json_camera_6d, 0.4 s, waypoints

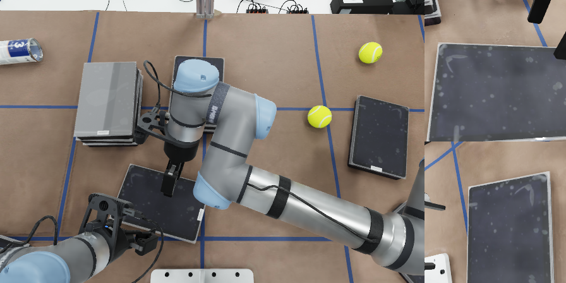R -99 102 692, -23 71 66, 20 -63 75, 87. L -182 207 664, 20 6 98, 95 23 -21, 88. Camera 793, 2 -35 -94
{"right": {"position": [-0.099, 0.102, 0.692], "rotation": [-0.952, -0.307, 0.002, 0.205, -0.629, 0.750], "gripper": 0.087}, "left": {"position": [-0.182, 0.207, 0.664], "rotation": [0.234, -0.972, 0.007, 0.950, 0.227, -0.212], "gripper": 0.088}}

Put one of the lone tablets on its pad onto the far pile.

{"right": {"position": [-0.124, 0.091, 0.715], "rotation": [-0.965, -0.248, 0.080, 0.204, -0.525, 0.826], "gripper": 0.087}, "left": {"position": [-0.165, 0.240, 0.671], "rotation": [0.251, -0.966, -0.068, 0.963, 0.257, -0.087], "gripper": 0.088}}
